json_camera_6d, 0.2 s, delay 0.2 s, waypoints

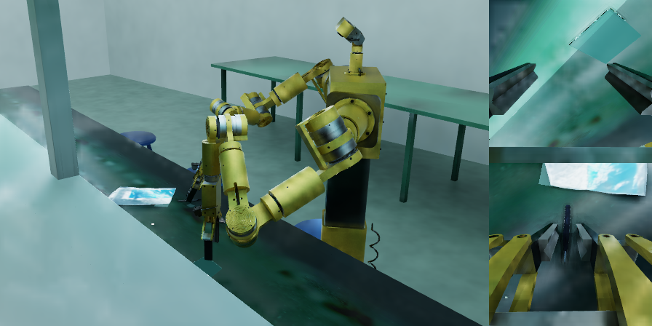R -222 136 2068, -45 85 28, -6 -35 94, 27. L -94 259 1478, -1 95 32, 12 -32 94, 91. Camera 859, 0 -94 -34
{"right": {"position": [-0.222, 0.136, 2.068], "rotation": [-0.892, -0.402, -0.209, -0.064, -0.346, 0.936], "gripper": 0.027}, "left": {"position": [-0.094, 0.259, 1.478], "rotation": [-0.993, -0.052, 0.108, 0.118, -0.317, 0.941], "gripper": 0.091}}

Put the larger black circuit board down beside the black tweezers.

{"right": {"position": [-0.142, 0.056, 2.084], "rotation": [-0.918, -0.199, -0.343, -0.261, -0.348, 0.901], "gripper": 0.028}, "left": {"position": [-0.095, 0.212, 1.616], "rotation": [-0.981, -0.171, 0.091, 0.144, -0.330, 0.933], "gripper": 0.081}}
